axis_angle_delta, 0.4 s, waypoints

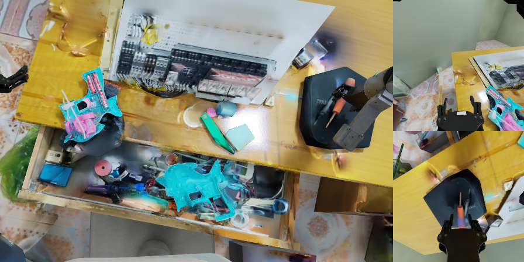R 407 -478 198, 14 -11 -98, 58 81 -1, 43. L 469 317 239, 79 -24 -57, -30 -95 -1, 70. Camera 153 0 966, 23 -12 -97, -3 -99 12

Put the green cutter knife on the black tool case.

right position: 0.2 9.7 1.2; rotation: 0.04 0.21 0.98 17.7; gripper: 4.3
